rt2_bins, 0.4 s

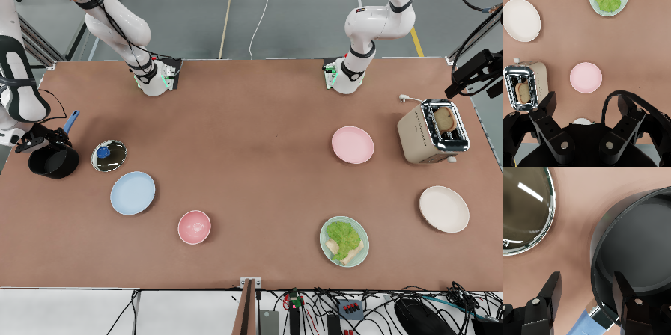R 418 -839 101, 0 -1 -100, 50 -87 1, 50. L 519 497 556, 4 0 -100, 2 -100 1, 87. Camera 822 26 940, -33 -1 -94, 0 100 -1

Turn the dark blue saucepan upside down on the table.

0 128 129 110 128 128 128 110 128 128 128 128 128 128 0
